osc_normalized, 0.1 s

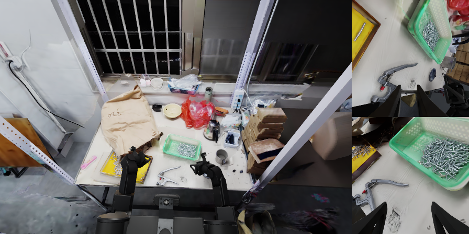R 460 -135 116, 53 66 -53, 56 -74 -37, 59. L 461 172 158, 43 -59 -68, 30 -62 72, 20. Camera -109 -54 1225, 67 4 -74, 5 -100 -2

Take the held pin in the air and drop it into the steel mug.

[0.026, 0.144, 0.063, 0.169, -0.024, 0.117, 0.15, 0.041, -0.096, 0.027, -0.107, 0.057, 0.126, 0.63]
